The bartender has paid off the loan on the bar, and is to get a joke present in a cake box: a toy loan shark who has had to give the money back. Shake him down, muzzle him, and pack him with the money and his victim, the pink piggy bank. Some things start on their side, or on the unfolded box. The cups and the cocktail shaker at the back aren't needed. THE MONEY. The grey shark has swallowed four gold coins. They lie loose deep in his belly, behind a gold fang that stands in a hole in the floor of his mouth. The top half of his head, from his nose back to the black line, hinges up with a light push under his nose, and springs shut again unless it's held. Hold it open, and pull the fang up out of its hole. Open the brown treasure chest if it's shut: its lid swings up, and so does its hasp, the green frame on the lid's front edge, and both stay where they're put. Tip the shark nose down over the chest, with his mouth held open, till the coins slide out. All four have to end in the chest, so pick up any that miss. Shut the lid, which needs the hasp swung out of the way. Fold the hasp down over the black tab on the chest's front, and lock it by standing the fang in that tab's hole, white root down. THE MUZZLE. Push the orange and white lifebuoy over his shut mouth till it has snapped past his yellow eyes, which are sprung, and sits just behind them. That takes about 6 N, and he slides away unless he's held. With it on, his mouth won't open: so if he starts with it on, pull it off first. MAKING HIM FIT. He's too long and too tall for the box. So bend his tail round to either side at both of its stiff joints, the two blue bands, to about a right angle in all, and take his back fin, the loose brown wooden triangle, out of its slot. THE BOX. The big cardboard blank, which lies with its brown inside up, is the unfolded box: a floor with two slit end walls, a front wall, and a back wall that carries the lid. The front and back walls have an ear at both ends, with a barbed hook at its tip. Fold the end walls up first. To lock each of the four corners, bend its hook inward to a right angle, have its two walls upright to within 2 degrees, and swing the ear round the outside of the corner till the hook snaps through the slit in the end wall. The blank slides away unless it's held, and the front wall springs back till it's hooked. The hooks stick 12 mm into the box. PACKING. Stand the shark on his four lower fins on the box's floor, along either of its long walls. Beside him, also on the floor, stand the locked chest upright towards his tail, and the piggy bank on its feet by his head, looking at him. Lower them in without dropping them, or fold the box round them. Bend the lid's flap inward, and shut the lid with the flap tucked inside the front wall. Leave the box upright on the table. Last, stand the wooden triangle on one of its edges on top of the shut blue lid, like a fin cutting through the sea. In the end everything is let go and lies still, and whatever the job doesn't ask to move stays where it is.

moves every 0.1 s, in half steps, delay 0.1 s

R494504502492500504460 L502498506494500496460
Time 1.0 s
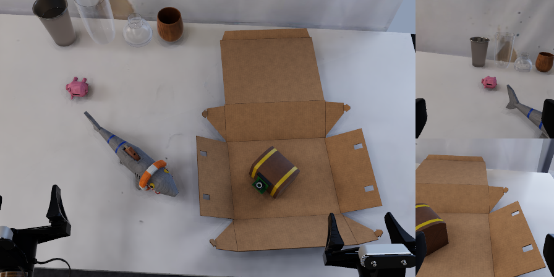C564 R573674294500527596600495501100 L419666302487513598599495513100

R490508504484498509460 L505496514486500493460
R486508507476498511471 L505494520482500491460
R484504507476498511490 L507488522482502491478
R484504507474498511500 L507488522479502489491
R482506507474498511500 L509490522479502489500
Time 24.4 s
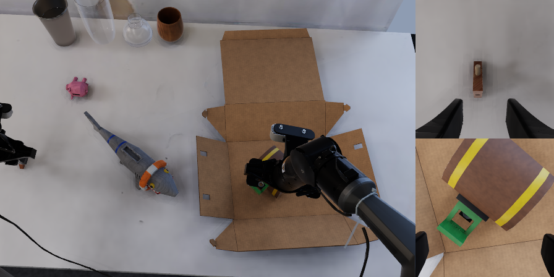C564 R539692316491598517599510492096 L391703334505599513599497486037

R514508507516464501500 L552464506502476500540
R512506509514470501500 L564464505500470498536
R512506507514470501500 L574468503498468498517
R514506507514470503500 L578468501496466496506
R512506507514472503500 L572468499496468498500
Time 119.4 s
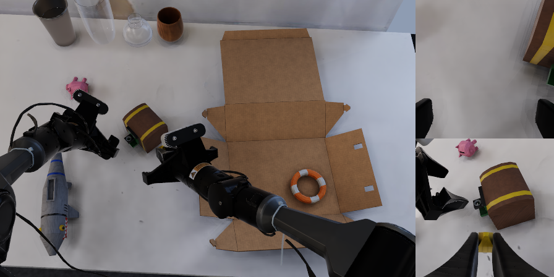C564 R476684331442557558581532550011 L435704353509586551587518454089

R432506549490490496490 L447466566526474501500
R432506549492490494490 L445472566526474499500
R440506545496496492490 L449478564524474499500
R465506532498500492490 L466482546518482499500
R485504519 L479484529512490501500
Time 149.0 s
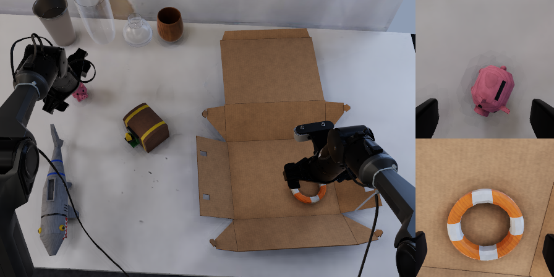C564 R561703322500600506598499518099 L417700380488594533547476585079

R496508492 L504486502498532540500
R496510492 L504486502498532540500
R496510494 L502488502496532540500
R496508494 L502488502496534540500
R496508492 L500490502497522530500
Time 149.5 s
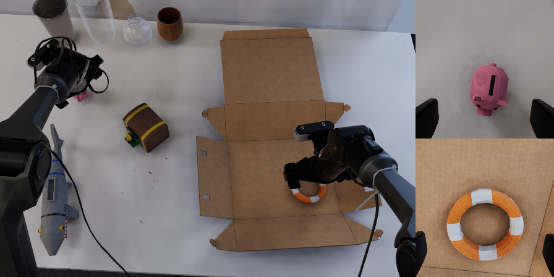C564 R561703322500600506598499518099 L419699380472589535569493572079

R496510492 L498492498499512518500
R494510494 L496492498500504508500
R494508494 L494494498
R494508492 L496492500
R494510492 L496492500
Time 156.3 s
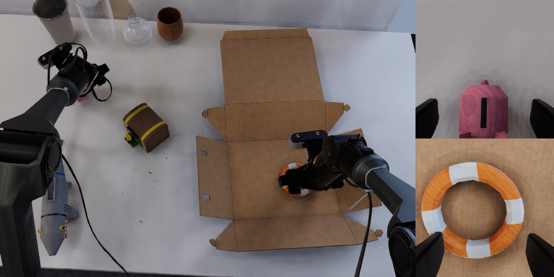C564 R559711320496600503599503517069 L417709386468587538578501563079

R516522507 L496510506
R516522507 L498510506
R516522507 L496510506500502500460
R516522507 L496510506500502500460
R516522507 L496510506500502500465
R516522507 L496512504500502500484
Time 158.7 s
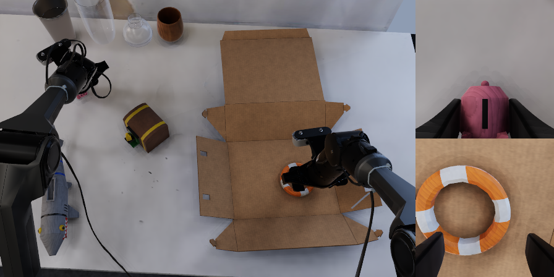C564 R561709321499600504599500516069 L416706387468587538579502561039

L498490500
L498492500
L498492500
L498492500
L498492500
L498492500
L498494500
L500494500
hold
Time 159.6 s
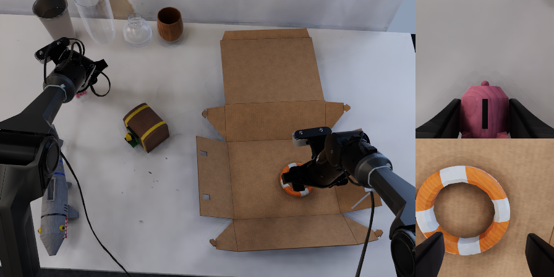C564 R561709322499600504599500516069 L416705387468587539579501562039

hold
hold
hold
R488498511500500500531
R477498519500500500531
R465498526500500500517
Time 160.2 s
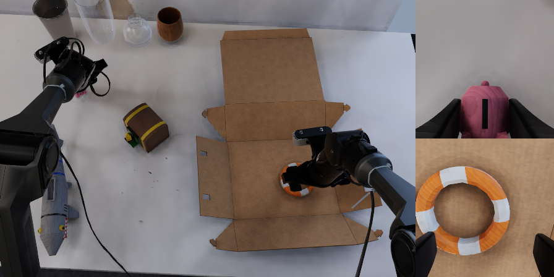C564 R561708322499600504599500516090 L416705386468587539579501562039

R461500528
R473502517
R484504509
R492506502
R496506502
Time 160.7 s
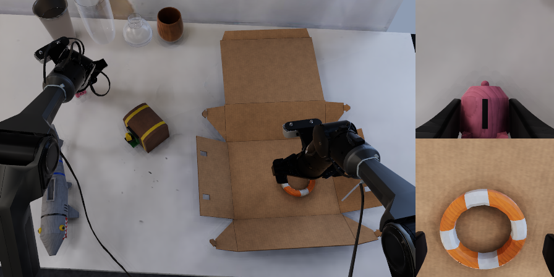C564 R556708326499600504599500515099 L416704387468587539579501562039

R496516502
R494528502
R494538502
R494542502
R496532500
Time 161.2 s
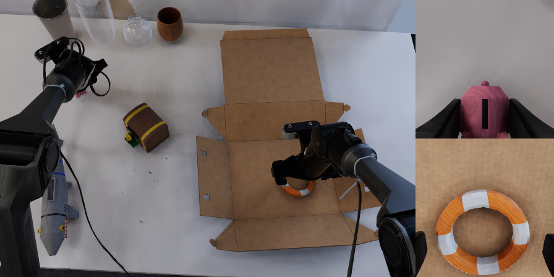C564 R556712326500600503599500515099 L416704387468587539579501562039

R496520500
R496512502
R494510502502498500470
R494510500502498500470
R494510500502498500483
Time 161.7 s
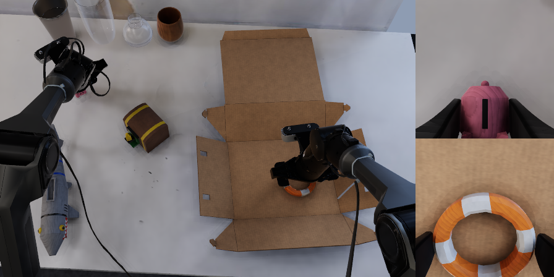C564 R556713326500600503599500515084 L416704387468587539579501562039

R496510500500498500487
R496510500500498500487
R496510500502498500487
R496510500
R496510500
R496488500
R496466500
R496468500
R496478500
R496490502
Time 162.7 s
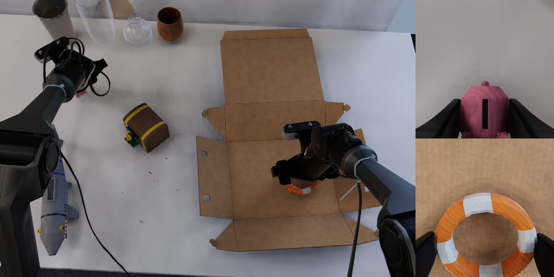C564 R556710326500600504599500516082 L416704387468587539579501562039

R496492504
R496492504
R496494504
R496494504
R494492504
R494492504
R496494504
R496494504
R496494504
R496494504
R496494504
R496494502
R496496502
R498496500
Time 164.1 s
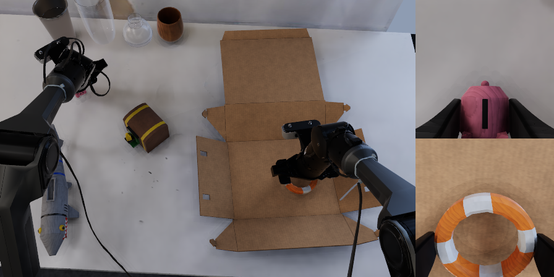C564 R556709326500600504599500516082 L416704387468587539579501562039

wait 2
R489478484506492506490 L526488489500504500490
R479460467512484509490 L549474478498506500490
R472448453517478511490 L567468469498508500490
R476468461510484508490 L553482474498508500490
R474468463512484509490 L553486472496506498490
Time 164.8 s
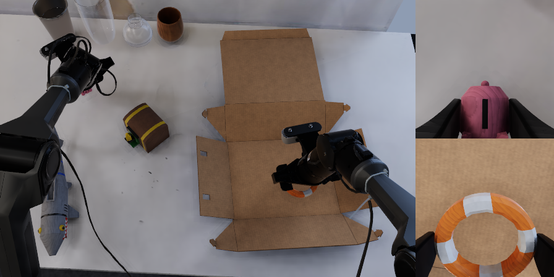C564 R554702321496599510597501524082 L423699385470586541581501558039

R472462461515482511490 L559484467496508500490
R468452453519478513490 L564476461496508500490
R475466469514484509490 L551484470496506500490
R475466467512484509490 L553484472498506500490
R472460461515482511490 L557482467496506498490
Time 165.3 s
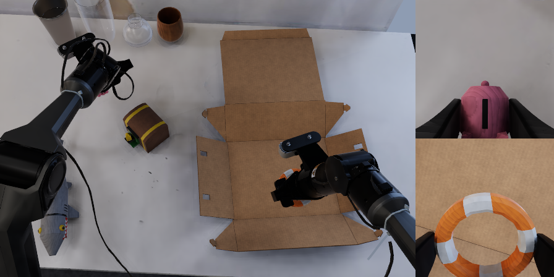C564 R549692313488597520593504537082 L436692379472586542585501552039

R468452451517478513490 L562476461496506498490
R476468461510484510490 L549484470496506500490
R476468459508484510490 L551484470498506500490
R474462455510482510490 L557480469498506500490
R470452447515478511490 L565474465496506500490
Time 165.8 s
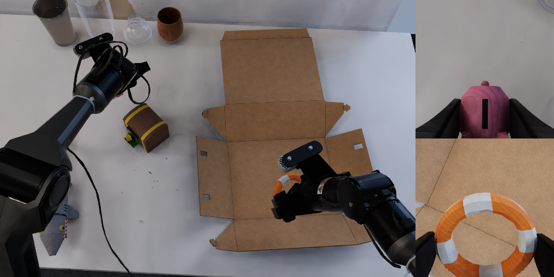C564 R544683306479594529588505548082 L446687375475587543588501548039

R476470461510484508490 L549482472
R476470461510484510490 L551478474498506498490
R474462455512482509490 L557474473500506498490
R470452447515478511490 L567468469500508498490
R476468461508484510490 L553478476
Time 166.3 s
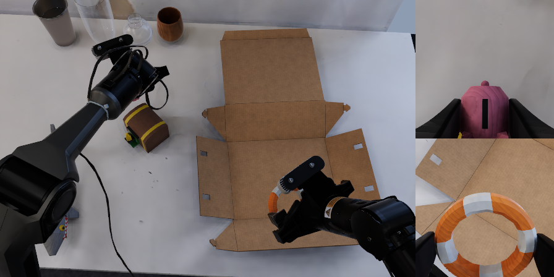C564 R539673298469588536580504559082 L458681369477587543590502543039

R476468461508484510490 L555486476500506500490
R472458457512480509490 L563492471500506500490
R468448449517478511490 L573492467500508500490
R477462467510484510490 L553496476500506500490
R479458469512486509490 L553508478500506500490
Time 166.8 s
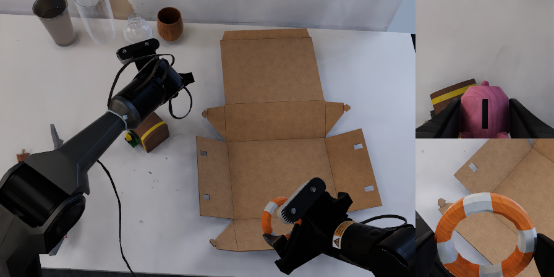C564 R534664288458582538571503571082 L472677363481587545593501537039

R476452465514484509490 L559520475500506502490
R470440455519480511490 L569528473500508502490
R479456471512486509490 L553528480500506504490
R489476488506494506490 L551536480500506504490
R496492500 L555540480500506504490
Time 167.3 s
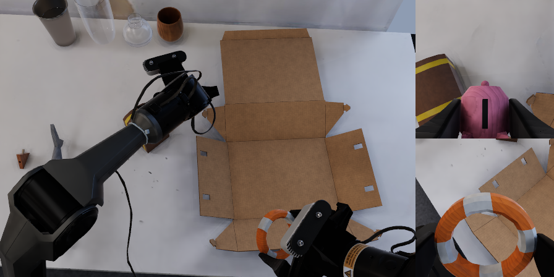C564 R530655281449576541562500579082 L484679357484587546595500531039

R496498502 L565546477500508504490
R496496502 L551538484500508502490
R496496502 L551538484502508502490
R496498502 L559540481502508500490
R496496502 L571546477502510500490
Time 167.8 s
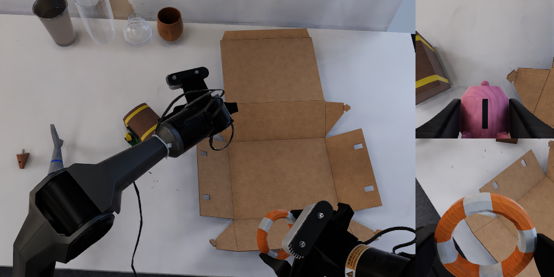C564 R530654280448575541562500579082 L494685352486587546596502526039

R496496502 L557538483502508500490
R496496502 L557538483504508502490
R496496502 L561540483504508502490
R496496502 L573544477504510502490
R496498502 L555536484502508500490
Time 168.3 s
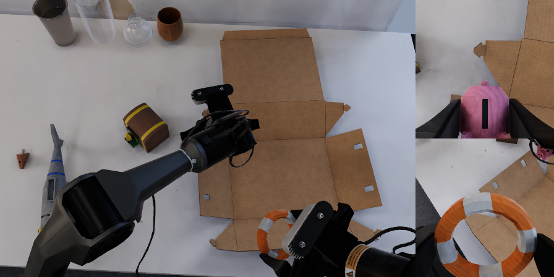C564 R530654280448575541561499579082 L508692347489587548598502520039

R496498502 L555536482502508500490
R496498502 L559540481502508502490
R496498502 L565542477502510502490
R496498502 L551538480502508502490
R496498502 L539540484502506502490
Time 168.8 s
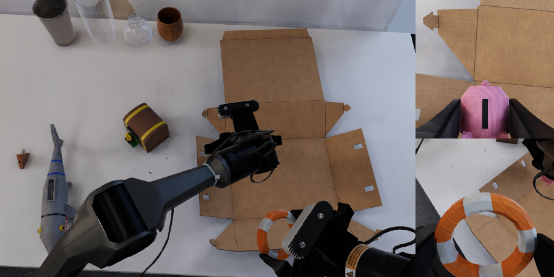C564 R530654280448575541561499579082 L519698343492587549599501514039

R496498502 L532538491
R496498502 L528538493502502502490
R496498502 L524536493
R496498500 L518532493500504502490
L512530497
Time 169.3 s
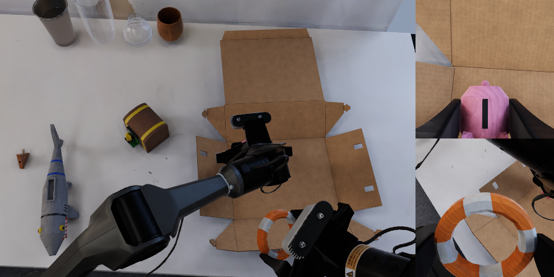C564 R530654280448575541561499579082 L525704340493587549599502511039

L508528500
L506530502
R498498504 L506532502
L504534502
L502530500
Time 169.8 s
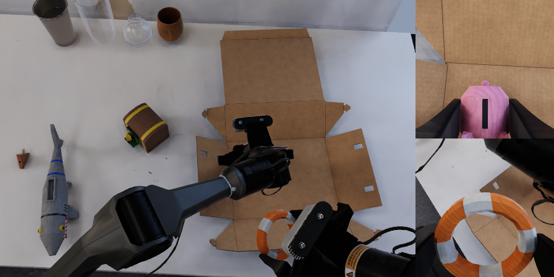C564 R530654280448575541561499579082 L526706340494587550599501511039

L500526498
L498522498
L498522498
L498522498
L498520498
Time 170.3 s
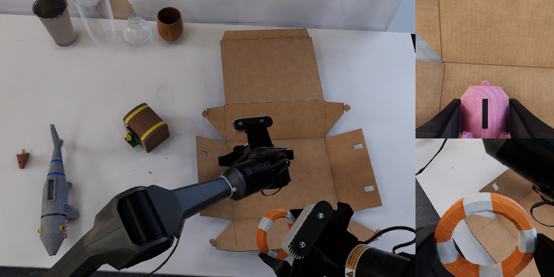C564 R529654281448575541561499579082 L527707340494587550599501511039

L498520498
L498520498
L498520498
L498520498
L498518498
L498514498
L498512498
L498514498
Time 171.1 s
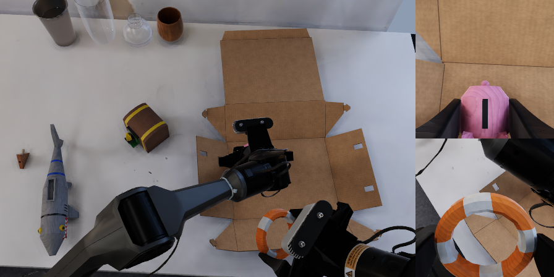C564 R529654281448575541561500579082 L527707340494586551599501510039

L498514498
L498514498
L498514500
L498514500
L498512500
L498512498
L498512498
L498512500500500502522
L498512500500500502522
L498510498498498502514
hold
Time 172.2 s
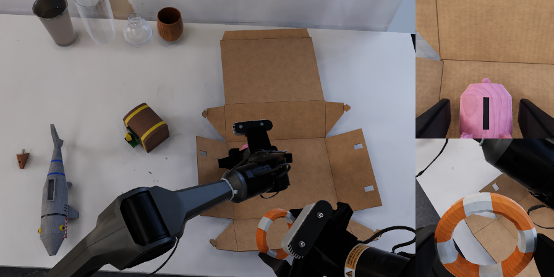C564 R529654281448575541561500579082 L526710340493586550599503510059

L500492500
L502490502
L502488502
L502490502
L502492500
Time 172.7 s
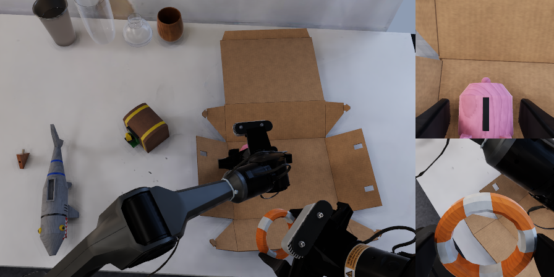C564 R529654281448575541561500579082 L526710340493586550599503510059

L500468498
L500446496
L500416492506500492500
L501392488511500485500
L502414490509500488500
L502450494506500494500
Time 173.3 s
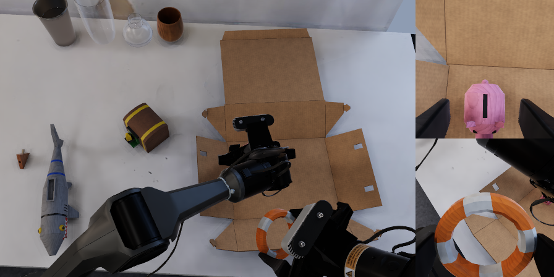C564 R529654281448575541561500579082 L527700339496585552599498510059

L496478498
L494488500
L466490492500500500529
L437488483498500500529
L421486481498498500515
